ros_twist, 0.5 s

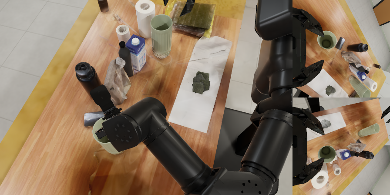R 449 -199 311, 24 41 -88, 87 -50 0, 95. L 503 361 296, 34 -30 -89, -64 -77 1, 95. Camera 262 574 1062, 19 -40 -90, -95 -32 -6

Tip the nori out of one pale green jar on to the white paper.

right_twist: {linear: {x: 0.000, y: 0.000, z: 0.000}, angular: {x: 0.00, y: 0.00, z: 0.00}}
right_gripper: {position: 0.095}
left_twist: {linear: {x: 0.003, y: -0.001, z: 0.008}, angular: {x: 0.00, y: -0.01, z: 0.00}}
left_gripper: {position: 0.095}
